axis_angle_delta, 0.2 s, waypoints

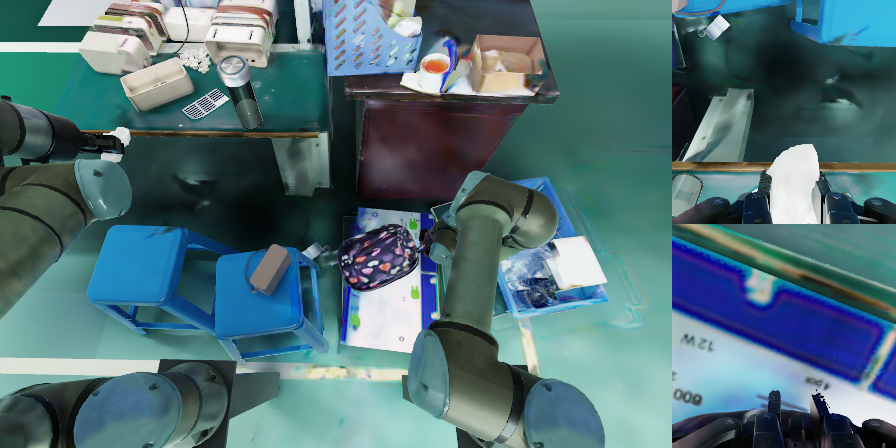R 542 -354 193, -4 14 -99, -96 -30 0, 23. L 471 476 996, 50 0 -87, 0 100 0, 30. Camera 71 7 1531, 40 1 -91, 1 -100 -1

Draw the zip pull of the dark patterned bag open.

right position: 0.7 -0.9 2.0; rotation: 0.96 -0.13 -0.26 9.1; gripper: 2.4
left position: 0.0 0.0 0.0; rotation: 0.04 -0.29 0.96 0.1; gripper: 0.0
